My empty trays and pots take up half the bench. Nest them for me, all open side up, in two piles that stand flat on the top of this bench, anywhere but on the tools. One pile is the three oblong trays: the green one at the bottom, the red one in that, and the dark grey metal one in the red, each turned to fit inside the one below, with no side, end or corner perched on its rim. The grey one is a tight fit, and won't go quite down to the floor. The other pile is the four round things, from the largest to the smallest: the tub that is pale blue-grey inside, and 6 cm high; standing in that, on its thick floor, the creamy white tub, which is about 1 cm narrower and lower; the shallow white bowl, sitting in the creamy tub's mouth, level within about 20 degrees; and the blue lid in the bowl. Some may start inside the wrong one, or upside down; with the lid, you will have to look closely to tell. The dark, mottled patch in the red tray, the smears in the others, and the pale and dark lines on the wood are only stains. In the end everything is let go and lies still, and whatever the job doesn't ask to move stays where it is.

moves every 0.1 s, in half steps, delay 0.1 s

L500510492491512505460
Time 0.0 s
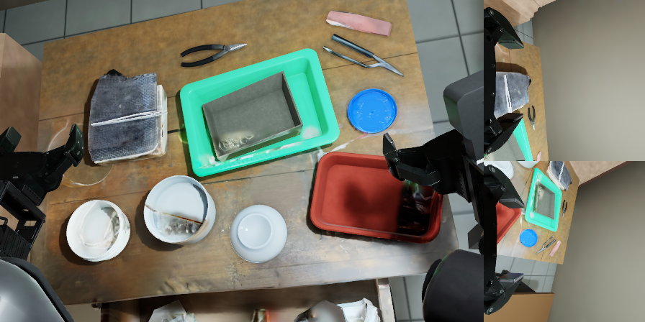C568 R519654311470557576593500537108e521649196 L379660324506530595600500494107e379652187

L498518483484522512460
L491522476478532520460e391476511
L494530470471540524460e373464522
L488532467468542527462
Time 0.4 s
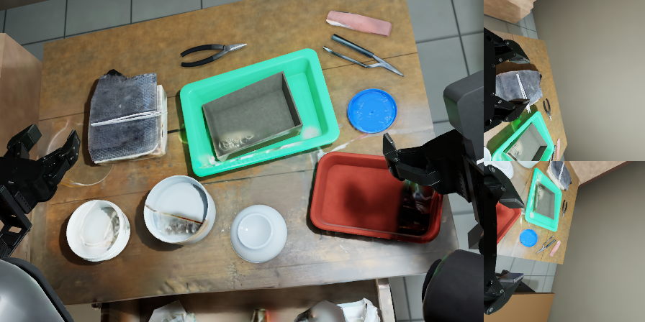C568 R519654311470557576593500537108e521649196 L379666320520544587596507475061e366648188

L493528469469542526474
L494530470469542526489
L493534469468544524500
L493534469468544524500
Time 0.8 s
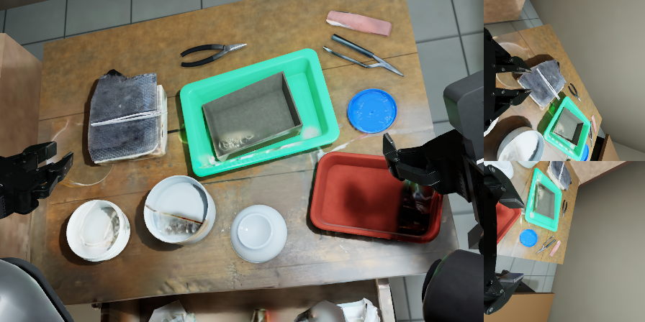C568 R519654311470557576593500537108e521649196 L378673312534568565581513443030e343638197

L490536468468542527500
L491536467468544527500
L491536467468544524500
L491534470469542526500
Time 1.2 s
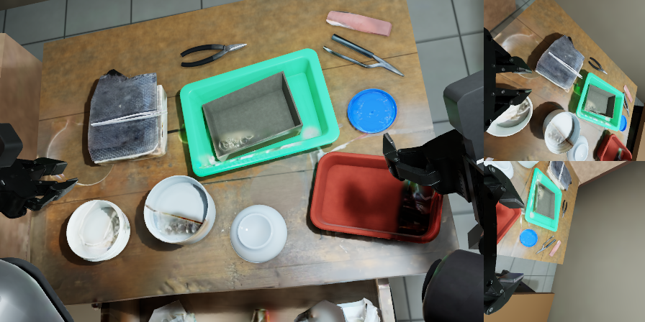C568 R519654311470557576593500537108e521649196 L377680304537587534557508418029e328624210

L491534470471542524500
L497526476477534519500
L495522483481524515500
L499510493490514507500
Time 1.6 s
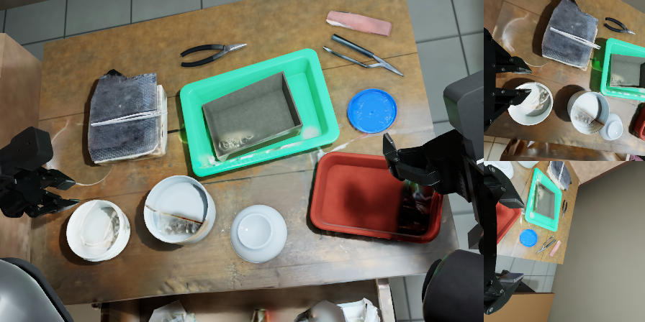C568 R519654311470557576593500537108e521649196 L375687298528596507532498405029e325617222

hold
hold
hold
hold
